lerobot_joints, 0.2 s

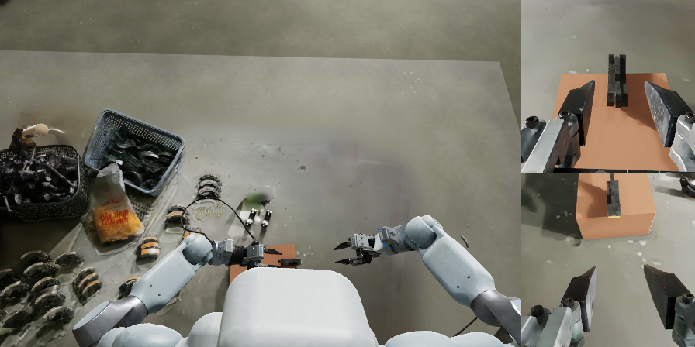R joints -37 34 -27 77 17 13 -58, 357 -200 148, -4 70 -71, 100 6 0, 42. L joints 50 -56 18 -73 -12 -12 47, 344 -14 115, 6 -87 -48, -100 -6 0, 42. Camera -1 30 1442, 45 2 -89, 3 -100 -1
{"right_j1.pos": -37.0, "right_j2.pos": 33.5, "right_j3.pos": -27.4, "right_j4.pos": 77.1, "right_j5.pos": 17.2, "right_j6.pos": 12.5, "right_j7.pos": -58.4, "right_grip.pos": 41, "left_j1.pos": 50.4, "left_j2.pos": -55.7, "left_j3.pos": 18.3, "left_j4.pos": -73.5, "left_j5.pos": -12.2, "left_j6.pos": -11.7, "left_j7.pos": 47.0, "left_grip.pos": 41}

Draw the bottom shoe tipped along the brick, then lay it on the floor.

{"right_j1.pos": -37.0, "right_j2.pos": 33.5, "right_j3.pos": -27.4, "right_j4.pos": 77.1, "right_j5.pos": 17.2, "right_j6.pos": 12.5, "right_j7.pos": -58.4, "right_grip.pos": 41, "left_j1.pos": 49.8, "left_j2.pos": -58.2, "left_j3.pos": 19.1, "left_j4.pos": -71.0, "left_j5.pos": -11.0, "left_j6.pos": -12.0, "left_j7.pos": 46.2, "left_grip.pos": 42}
